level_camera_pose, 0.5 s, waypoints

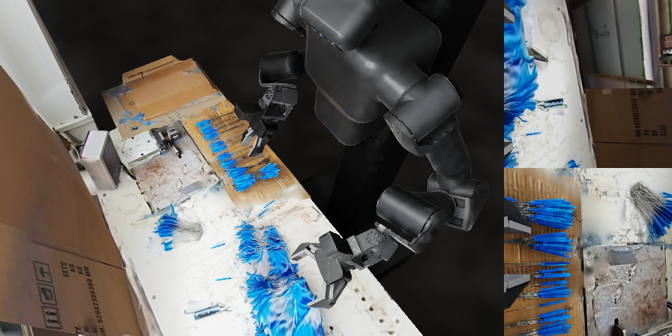R -7 1026 804, -45 86 -23, -46 0 89, 43. L 102 909 320, -79 57 -23, -26 1 96, 107. Camera 1124, 0 82 58, 100 0 0
R498756451455586477454500589043 L526727330421557477474501596107

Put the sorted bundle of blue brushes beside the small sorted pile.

R502758450457588478455500589043
